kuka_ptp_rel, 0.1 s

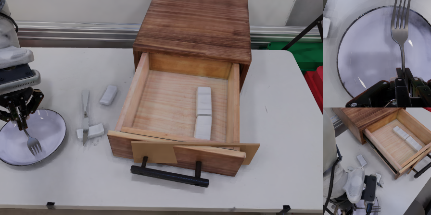R joints 52 35 156 -103 122 108 109, 309 275 75, -22 3 -97, -88 43 21, 8. Camera 111 -216 607, 58 27 -77, 43 -90 0

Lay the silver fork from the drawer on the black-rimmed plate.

PTP_REL {A1 -0.67, A2 0.19, A3 -0.16, A4 -0.33, A5 -0.31, A6 -0.90, A7 0.29}
GRIP(0.0)
